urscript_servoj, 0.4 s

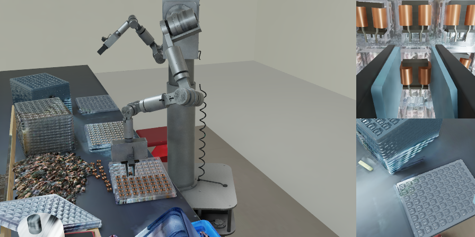R joints 129 -86 71 105 0 -98 -161, 528 -415 404, 72 -3 -69, -1 -100 3, 82. L joints -68 -58 110 -101 -20 70 -132, 218 533 46, 0 1 -100, 95 30 0, 18. Torso joints 128. Base. Camera -59 2133 885, 4 -94 -34, -100 -4 0
servoj([2.2503, -1.5032, 1.2316, 1.8366, -0.0049, -1.7036, -2.8094]) # right
rq_move(0) # right
servoj([-1.1839, -1.0208, 1.9176, -1.7670, -0.3484, 1.2139, -2.3016]) # left
rq_move(199) # left
set_torso([0.128])
set_base([0.000, 0.000, 0.0000])

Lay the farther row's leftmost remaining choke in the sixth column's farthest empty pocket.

servoj([-1.1865, -1.0244, 1.9197, -1.7553, -0.3470, 1.2067, -2.2990]) # left
rq_move(146) # left
set_base([0.000, 0.000, 0.0001])
